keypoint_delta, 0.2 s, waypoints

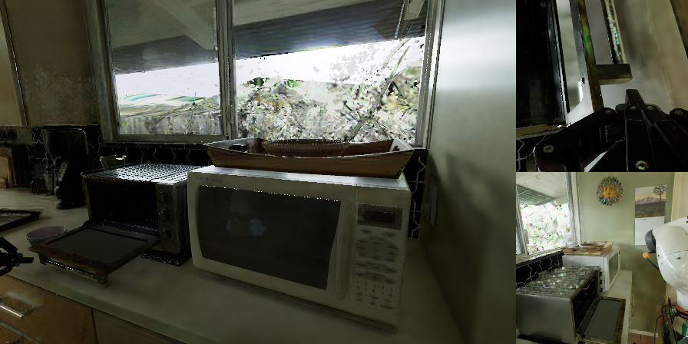R -705 395 695, 80 33 50, -28 94 -18, 0. Camera 428, 0 19 98, 100 2 0

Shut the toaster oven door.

R512499506497500503497500503
